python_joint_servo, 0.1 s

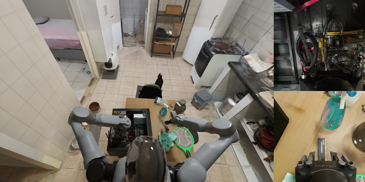R joints 44 44 -120 97 115 -20 10, 537 -273 78, 39 17 -91, 39 -92 0, 44. L joints 149 49 -80 -114 21 -3 56, 401 151 72, 16 1 -99, -8 100 -1, 11. Camera -89 33 1241, 67 3 -74, 6 -100 2
right.servo_j([0.760, 0.768, -2.088, 1.685, 2.001, -0.343, 0.167])
right.gripper.move(0.044)
left.servo_j([2.592, 0.854, -1.403, -1.986, 0.365, -0.050, 0.981])
left.gripper.move(0.011)

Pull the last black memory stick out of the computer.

right.servo_j([0.781, 0.755, -2.094, 1.702, 1.999, -0.354, 0.170])
right.gripper.move(0.045)
left.gripper.move(0.010)
